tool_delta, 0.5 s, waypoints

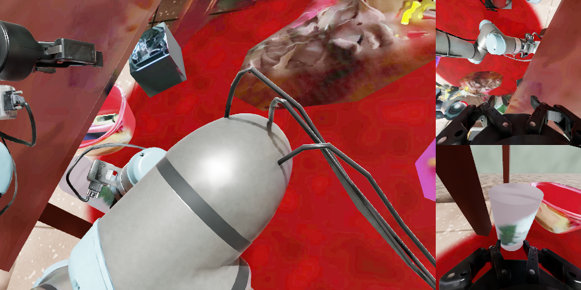R -602 831 407, -69 69 22, 30 0 95, 59. L -437 458 460, 8 88 46, -99 0 17, 88. Camera 868, -35 81 47, 92 40 0

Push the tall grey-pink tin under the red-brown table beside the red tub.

R521501525500502501499
